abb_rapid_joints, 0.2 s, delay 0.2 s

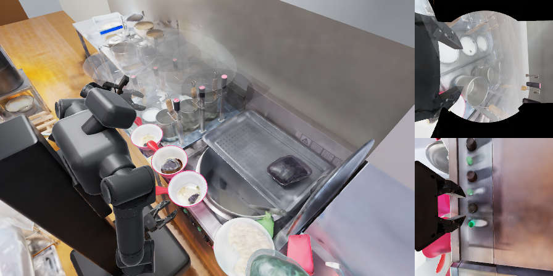R joints 18 -20 59 -53 -155 65 85, 156 -125 -67, 100 1 2, -1 100 1, 59. L joints 22 23 44 -134 2 54 -64, 373 429 144, 75 -32 -57, -40 -92 -1, 108. Camera -37 -647 1078, 42 51 -76, 77 -64 0
T_ROB_R: MoveAbsJ [18.5,-20.4,59.3,-53.4,-155.1,64.9,84.7], vmax, fine, tool0;
T_ROB_R: g_MoveTo 58.7;
T_ROB_L: MoveAbsJ [21.7,23.4,43.9,-133.5,2.1,53.9,-64.1], vmax, fine, tool0;
T_ROB_L: g_MoveTo 108.0;

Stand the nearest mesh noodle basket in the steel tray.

T_ROB_R: MoveAbsJ [18.8,-20.5,59.2,-53.6,-155.2,64.6,84.3], vmax, fine, tool0;
T_ROB_R: g_MoveTo 59.6;
T_ROB_L: MoveAbsJ [22.1,23.5,43.8,-133.6,2.5,53.1,-63.8], vmax, fine, tool0;
